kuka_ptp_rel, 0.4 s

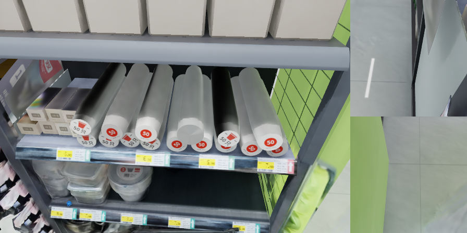R joints -47 60 95 -84 -36 -35, 205 -475 81, 78 2 -62, 4 -100 1, 98. L joints 72 80 103 -83 59 52, 218 603 96, 89 -2 -45, 1 -100 7, 98. Camera -175 17 469, 79 7 -61, 8 -100 0

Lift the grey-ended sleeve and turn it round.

R: PTP_REL {A1 32.66, A2 -13.49, A3 -7.97, A4 14.01, A5 27.69, A6 25.06}
L: PTP_REL {A1 -9.96, A2 -21.84, A3 -14.86, A4 13.96, A5 -5.23, A6 -22.73}
